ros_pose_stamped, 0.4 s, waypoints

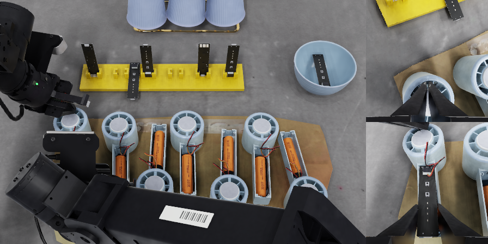R 328 177 59, 68 27 -68, 14 -96 -24, 20. L 444 200 72, 26 -33 -91, -38 -90 21, 0. Camera 2 -1 700, 55 1 -83, 1 -100 0
right_pose: {position: {x: 0.3275, y: 0.1768, z: 0.0592}, orientation: {x: -0.917, y: -0.018, z: -0.372, w: 0.140}}
right_gripper: {position: 0.0198}
left_pose: {position: {x: 0.4438, y: 0.2003, z: 0.0720}, orientation: {x: 0.961, y: -0.177, z: 0.160, w: 0.141}}
left_gripper: {position: 0.0000}

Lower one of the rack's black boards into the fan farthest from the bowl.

right_pose: {position: {x: 0.3325, y: 0.1753, z: 0.0586}, orientation: {x: -0.917, y: -0.021, z: -0.375, w: 0.133}}
right_gripper: {position: 0.0073}
left_pose: {position: {x: 0.4390, y: 0.2040, z: 0.0613}, orientation: {x: 0.965, y: -0.174, z: 0.146, w: 0.130}}
